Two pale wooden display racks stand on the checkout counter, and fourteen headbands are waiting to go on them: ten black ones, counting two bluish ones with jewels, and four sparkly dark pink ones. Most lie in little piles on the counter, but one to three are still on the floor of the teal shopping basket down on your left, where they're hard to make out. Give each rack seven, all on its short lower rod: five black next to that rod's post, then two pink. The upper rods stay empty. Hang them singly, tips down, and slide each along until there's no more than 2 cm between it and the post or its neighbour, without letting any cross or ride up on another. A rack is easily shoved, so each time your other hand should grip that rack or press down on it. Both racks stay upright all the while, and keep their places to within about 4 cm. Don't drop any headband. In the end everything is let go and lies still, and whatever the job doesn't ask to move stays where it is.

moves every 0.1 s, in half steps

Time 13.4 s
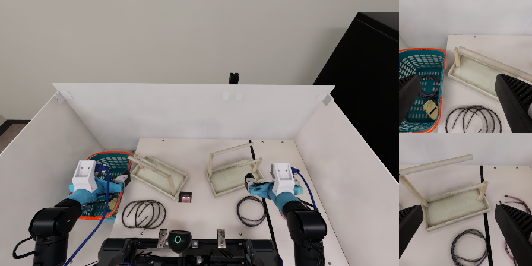C550 R567650320501565576600498500094 L423652324504561579600496497094

R500514500496494494460 L519514501501506498460
R500528500493488486460 L536528502503514499460
R497542501487482479460 L554540505505518498460
R499548502484480476460 L562542508508520497477
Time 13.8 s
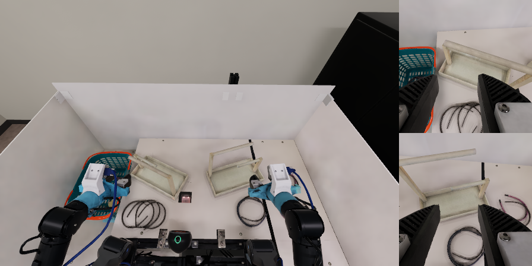C550 R567654320500568573600493507041 L430658323513562577599496487044

R499542502487482479470 L552530510509514495490
R506544500485482479486 L553530509511514494500
R506546500485482479500 L560532507511516494500
R504548502483480478500 L569538506511518494500
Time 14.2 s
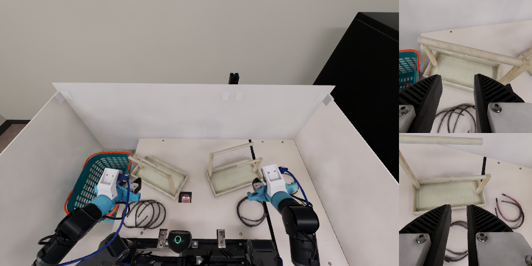C550 R567659321501573569597482517019 L440666323522560577597495476039

R501536503486486486500 L547522506509512495500
R502536501486486486500 L550522503510512496500
R504538500487484484500 L558526500512514496500
R505544498484482481500 L572536499513516495500
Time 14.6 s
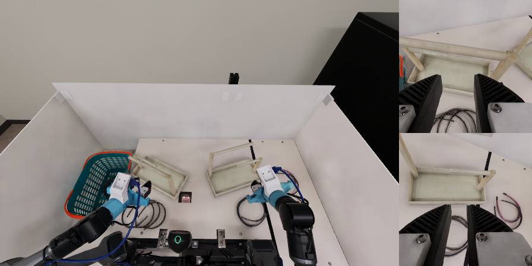C550 R567664321501576565593476527019 L448672323529556578595495468039

R504536500486486486500 L556526501510510496500
R507538499485484485500 L560528501510510496500
R510544497484480481500 L569532500510512497500
R508546497482480480500 L572536499509514499500
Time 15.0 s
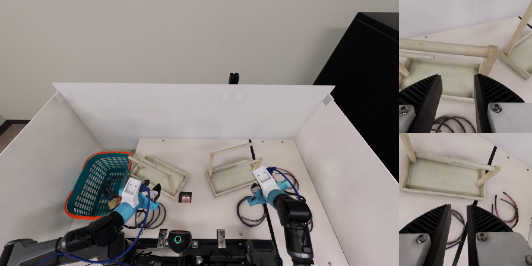C550 R568670321503580559588469537019 L458677323534552578593496462039

R509554495480476479500 L576536505509514499500
R513558495478472476500 L579536508509516499500
R517562494475468472500 L568534524507512499500
R517562494475468472500 L554532537504508500500
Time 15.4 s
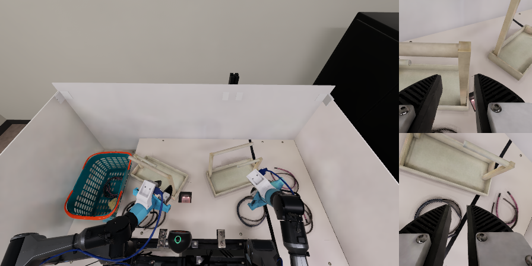C550 R569678321504586551577465554019 L469684325539549578590497456039

R522562494475468472500 L539528542
R525562493475468470500 L532526539
R526560494475466472500 L521516524
R528558494476466473500 L513510512
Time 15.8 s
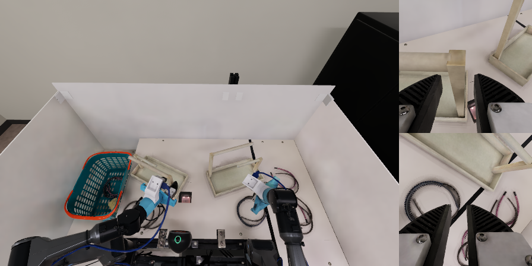C550 R571687320509591539560464571019 L473688331540549578590498456039

R526554494478468474500 L505506504
R526548495481472477500 L504504502
R523540496484478481500 L504504502
R516526498490484487500 L504504502
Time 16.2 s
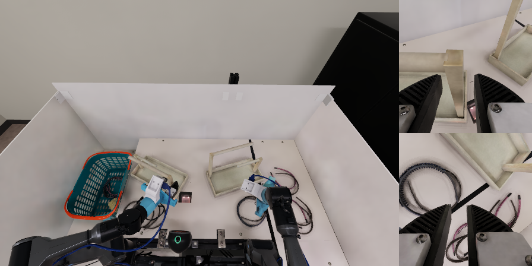C550 R574694319514594532545465582019 L473688331540549577589498455039

R514522497491486490500 L504504502
R512522498491488490500
R514524497489488489500
R514522497489488489500
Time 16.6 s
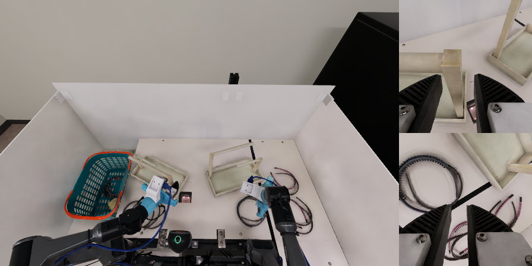C550 R575697319516594529539467586019 L473688331540549577589499455038

R512522496491488490500
R512522496491486490500
R510518497492490493500
R507512499493494495500
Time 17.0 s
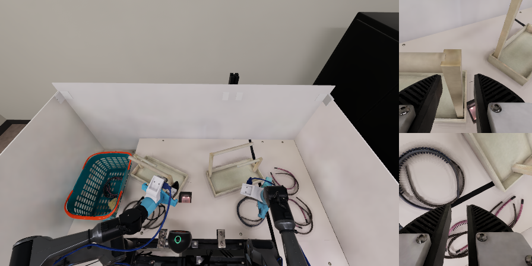C550 R576700319517595527533469589019 L473688331540549577589499455038

R506508500497496497500
R504506500
R504506500
R505506498
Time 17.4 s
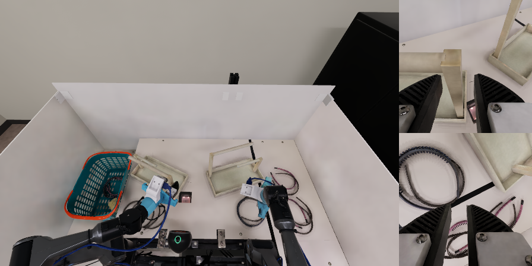C550 R576700319518595527532469589019 L473688331540549577589499455038

R505504498
R503504499
hold
hold
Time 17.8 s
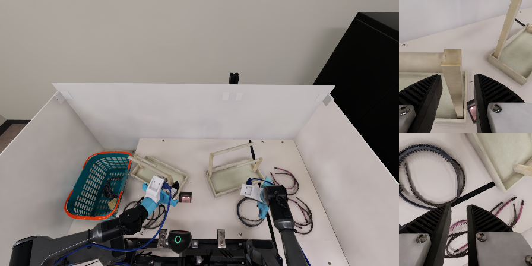C550 R576700319518595526531469590019 L473688331540549577589499455038

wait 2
R500522506491500501500
R498544514482498501500
R500564522475496503500
R499568523473494502500
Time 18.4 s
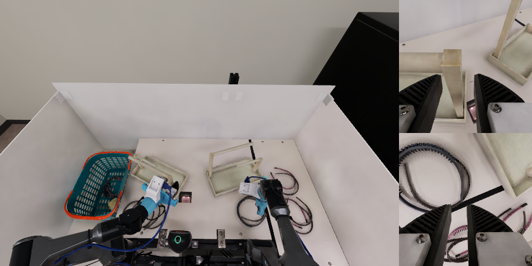C550 R576709321517597515530480593019 L473688331540549577589499455038

R498564521475496503500
R497538512486498503500
R497528512490498503500
R498524514492498503500
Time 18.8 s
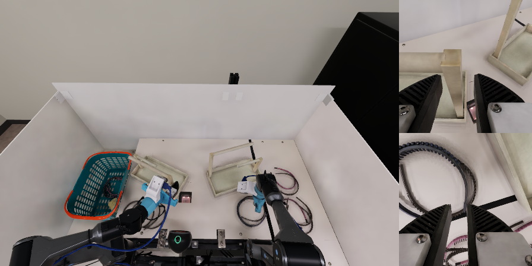C550 R576717323516599505528491596019 L473688331540549577589499455038

R498524514490498503500
R498520516492498503500
R496514516
R497510514497500503500
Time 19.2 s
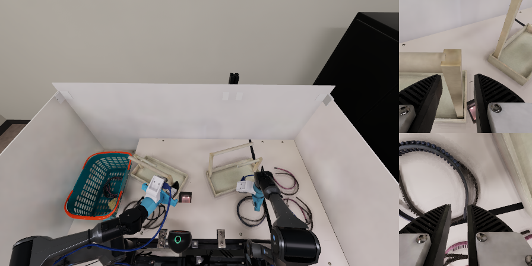C550 R577722324516599499527497596019 L473688331540549577589499455038

R497510514497500503500
R497510514497500503500
R497510514497500503500
R495504511
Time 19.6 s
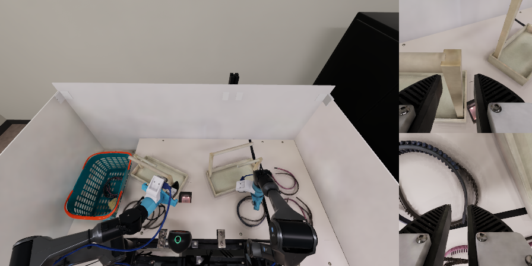C550 R577725324516599496526500597019 L473688331540549577589499455038

R495498511
R496494509
R496494509
R497494507
R497494507
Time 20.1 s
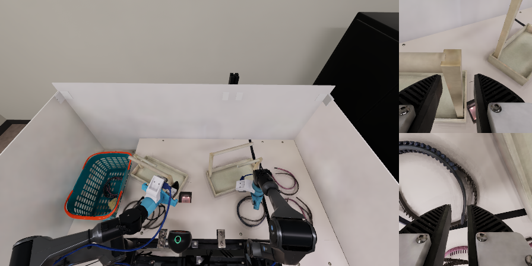C550 R577725325516599496526500597019 L473688331540549577589499455038

R497496507
R497496503
hold
hold
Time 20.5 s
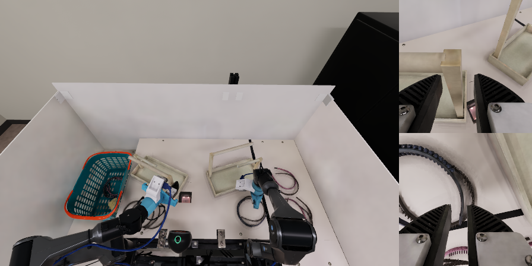C550 R576724326515599496526500596019 L473688331540549577589499455038

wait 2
R503518503 L501500498
R507536505502500496500 L503500497
R506544502
R504546495
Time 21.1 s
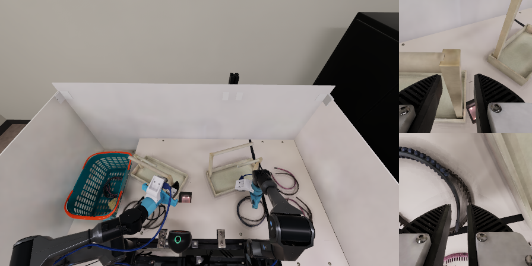C550 R576729327515599498527498596019 L474688331540549577589498455038

R506536491
R504528491
R504518491 L500500500502500501462
R504512491 L499500502500500500462
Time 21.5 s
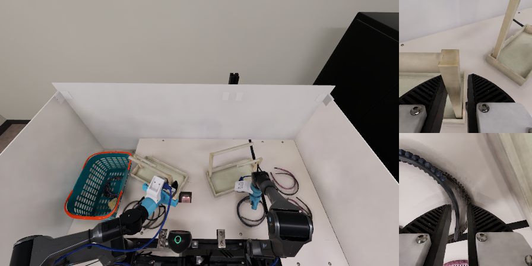C550 R577732327515599498527498596019 L474688331540549577589499454019

R504508491 L499500502500500500477
R503508488 L500500500498500499487
R503508488 L501500498499500497487
R503508488 L501500498499500497487
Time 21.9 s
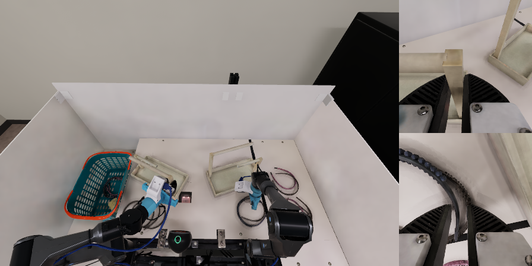C550 R577732327515599498527498596019 L474688331540549578589500454015

R504506491
R502506490
R501504492
R501504492
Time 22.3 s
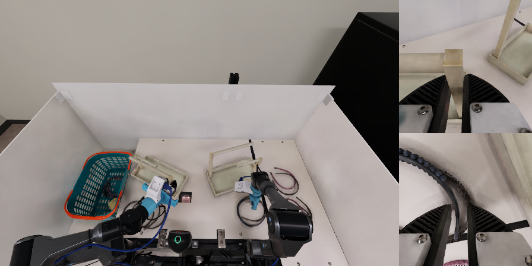C550 R577732327516599498527498596019 L474688331540549578589500454015

R501504492
R501504492
R501504492497500501482
R501504492497500501482
R499504491497500501493
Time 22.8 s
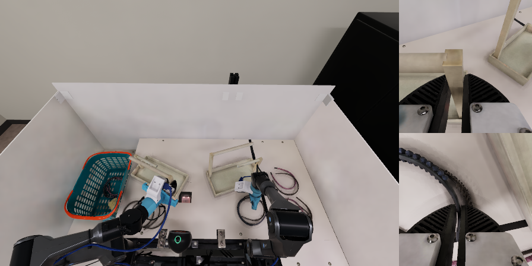C550 R577732328516599499526497596005 L474688331540549578589500454015

R499504491
R499502493
R499502493
R499496493
R499488493
R500480496
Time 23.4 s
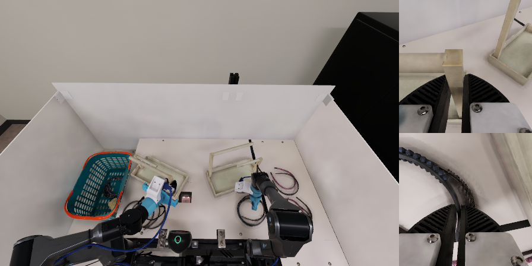C550 R577732326516599497526498596005 L474688331540549578589500454015

R499472497
R498460506
R498456514
R499458519506500500496
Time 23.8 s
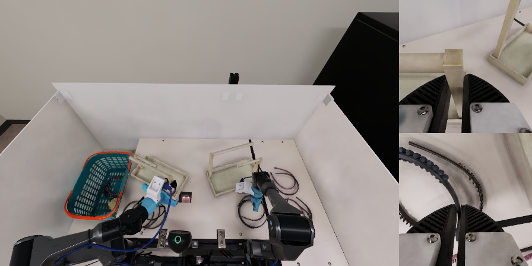C550 R577729324516599494526501596005 L474688331540549578589500454015

R498462521506500500496
R498464521506500500496
R498464521508500501496
R498464521508500501496
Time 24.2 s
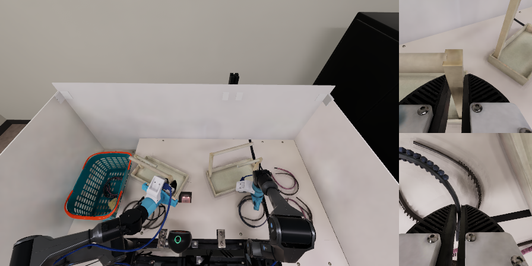C550 R577726324516599494527502596005 L474688331540549578589500454015

R497464518508500501496
R497466518508500501496
R499472519508500501496
R499478519509500499496
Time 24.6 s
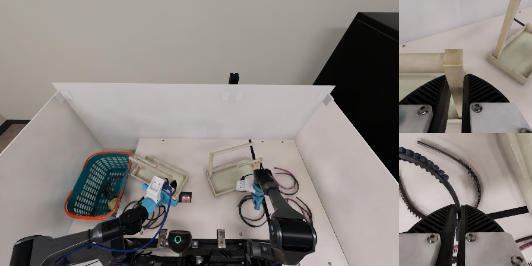C550 R577724324516599494527501596005 L474688331540549578589500454015

R499480519509500499496
R498480521507500499496
R496482520506500500496
R498486516506500500496
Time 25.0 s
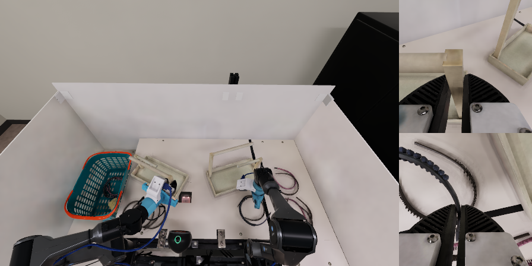C550 R577723326516599496527500596005 L474688331540549578589500454015

R498490510
R498494504
hold
hold
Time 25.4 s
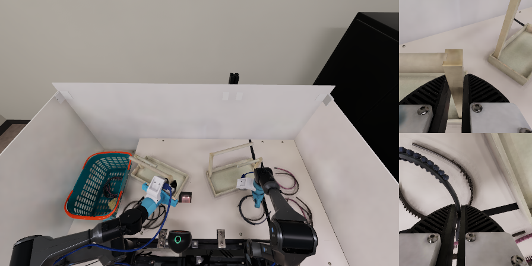C550 R577722326516599497527498596005 L474688331540549578589500454015

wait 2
R475482507507506505496
R453462515513510512496
R425438525520518519496
R408424529525522523496
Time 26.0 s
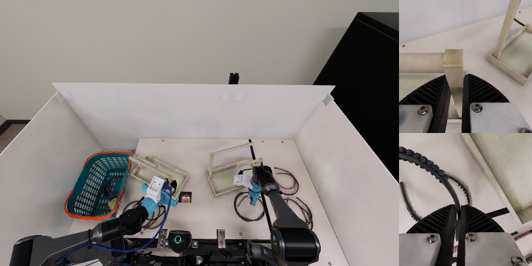C550 R569714330510599505532492594005 L474688331540549578589500454015

R397416529528526527496
R395412529527526528496
R397408529527526530496
R398406532527526530496
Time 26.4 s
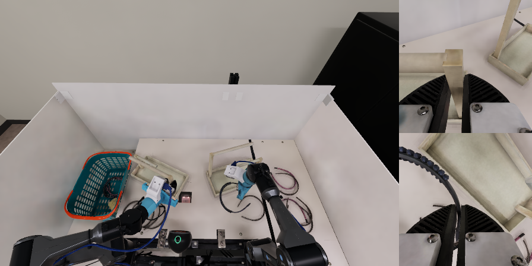C550 R552699334496598520546484587005 L474688331540549578589500454015

R400404533526526532496
R400404533528526533496
R401404535527526535496
R402402540529526535496
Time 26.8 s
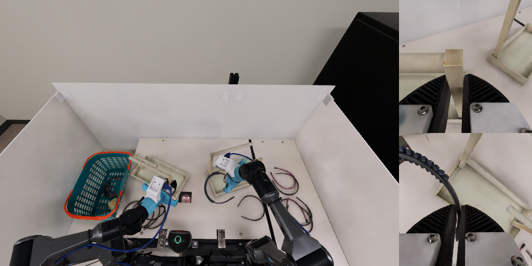C550 R536684338483592534560482578005 L474688331540549578589500454015

R401402552531526536496
R402404561532524537496
R415422565529522534496
R426442565525520530496
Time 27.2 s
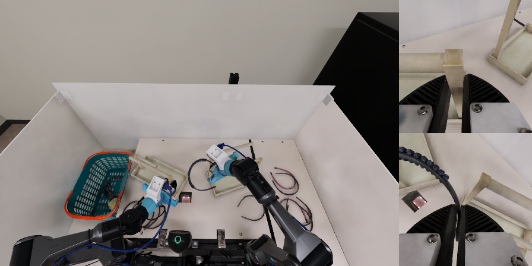C550 R521669345471582550572484567005 L474688331540549578589500454015

R432454565522518524496
R454468550517512518496
R450476553517512518496
R440480558518512518496
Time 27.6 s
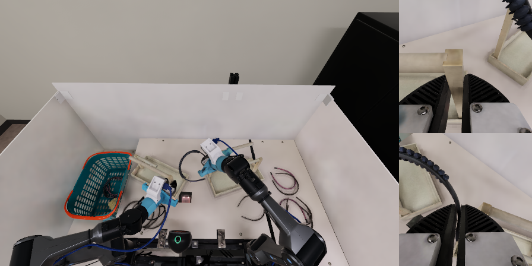C550 R512666351467575558579488561005 L474688331540549578589500454015

R428480566520512521496
R447482552517508516496
R445492551517506518496
R438500552517506518496
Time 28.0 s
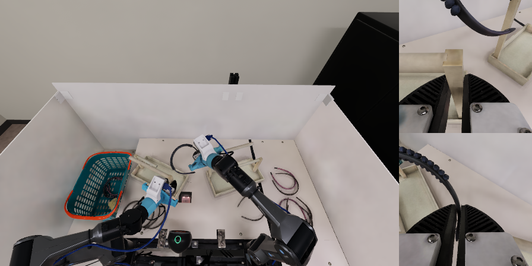C550 R503665358464568564583491556005 L474688331540549578589500454015

R425506558517504522496
R442506546515502517496
R444516542514500519496
R440528540513498521496
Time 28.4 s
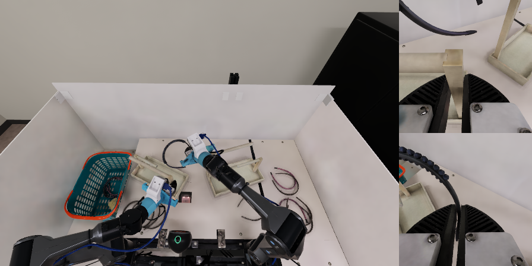C550 R494668365459560569585496553005 L474688331540549578589500454015

R431542543512494522496
R449534529509494515496
R455542525508492518496
R457552526507490525496
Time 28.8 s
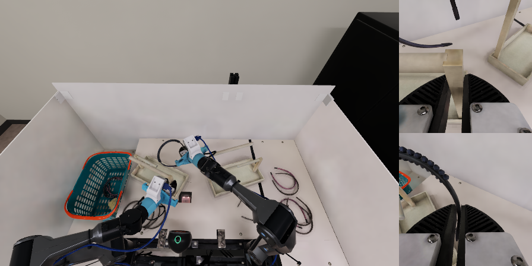C550 R486675369452553570584503555005 L474688331540549578589500454015

R460552525505488524496
R469566522502488527496
R475572518501486530496
R479558513499488528496
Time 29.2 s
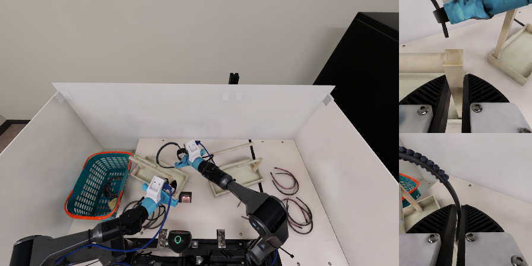C550 R481687373442546567580516558005 L474688331540549578589500454015

R478562502498484527496
R474566494496482526496
R474564489496482526496
R471568482493480523496
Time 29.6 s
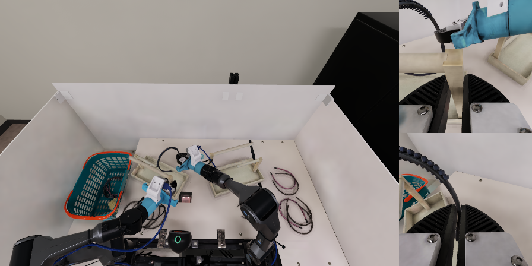C550 R478699372432540561573528563005 L474688331540549578589500454015

R468568474491480522496
R465564470492478520496
R465560469491480518496
R468552472491482516496
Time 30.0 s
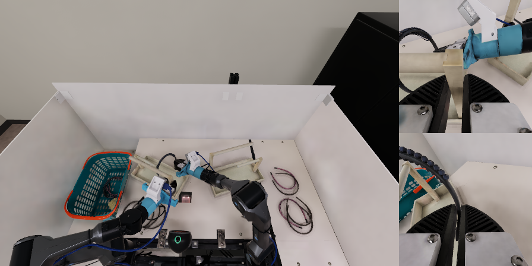C550 R472710369423537552563539567005 L474688331540549578589500454015

R472542473492486514496
R477534478495488511496
R480526479496490509496
R484520481496490509496
